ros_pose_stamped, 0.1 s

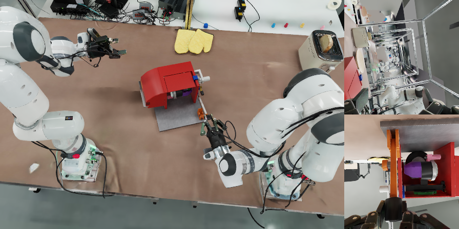R 190 -127 157, 95 31 -6, -32 95 0, 26. L 440 323 347, 3 -98 22, -15 21 97, 85. Camera -283 28 1110, 44 3 -90, 9 -100 1
right_pose: {position: {x: 0.1901, y: -0.1268, z: 0.1569}, orientation: {x: -0.118, y: 0.719, z: 0.108, w: 0.676}}
right_gripper: {position: 0.0263}
left_pose: {position: {x: 0.4396, y: 0.3230, z: 0.3467}, orientation: {x: 0.624, y: -0.034, z: 0.067, w: 0.778}}
left_gripper: {position: 0.0847}

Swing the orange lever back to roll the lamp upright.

right_pose: {position: {x: 0.2176, y: -0.1187, z: 0.1686}, orientation: {x: -0.124, y: 0.767, z: 0.101, w: 0.622}}
right_gripper: {position: 0.0000}
left_gripper: {position: 0.0849}
